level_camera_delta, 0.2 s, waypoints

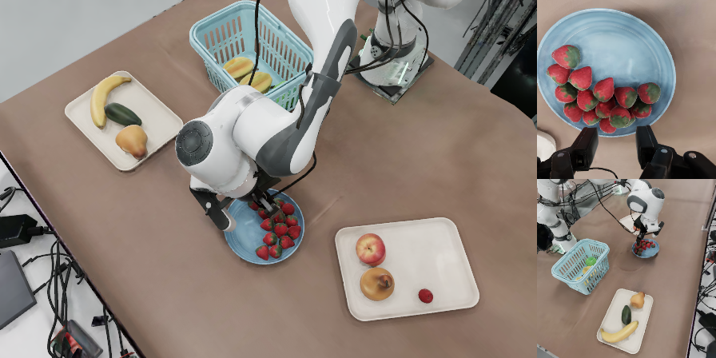R -3 862 385, 30 94 15, -61 6 79, 39. Camera 966, 0 89 45, 100 0 0

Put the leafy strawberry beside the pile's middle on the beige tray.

R509528505499500501499
